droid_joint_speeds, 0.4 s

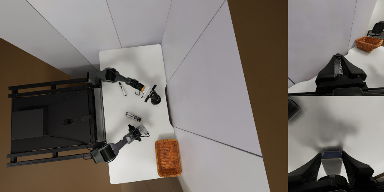R joints 20 117 -64 -3 51 -5, 289 -189 22, -15 -8 -99, 49 -87 0, 56. L joints -17 129 -67 30 -58 -18, 525 73 140, 77 -63 -9, -63 -78 1, 16. Camera 392 -58 1320, 2 14 -99, 99 -13 0

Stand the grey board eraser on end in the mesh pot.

[0.11, -0.57, 0.25, 0.15, -0.42, -0.04, 0.85, 0.00, 0.03, -0.01, 0.00, -0.02, 0.01, 1.00]
